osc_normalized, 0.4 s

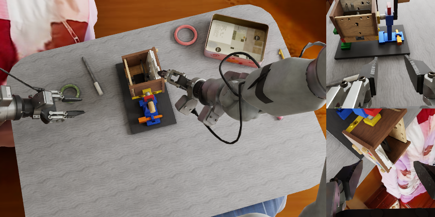R 531 -67 236, 64 41 -65, 31 63 71, 70. L 526 200 200, 0 -82 -57, -100 0 0, 35. Camera 106 63 1254, 31 -9 -95, -26 -97 0

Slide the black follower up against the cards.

[0.066, 0.045, 0.021, -0.317, 0.169, 0.216, -0.41, 0.000, -0.003, 0.000, 0.000, 0.000, 0.000, 0.31]
